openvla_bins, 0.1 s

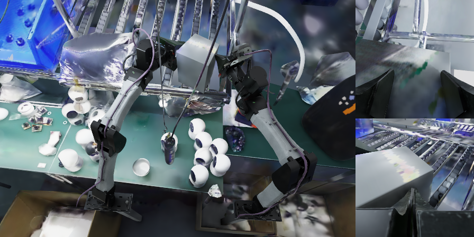R 158 -244 773, -46 -86 23, 88 -42 20, 0. L 18 -290 843, 61 -61 50, 8 -59 -81, 71. Camera 983, 1 -53 -85

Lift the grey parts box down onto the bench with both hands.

128 128 128 128 128 128 0 127 127 132 126 127 126 207
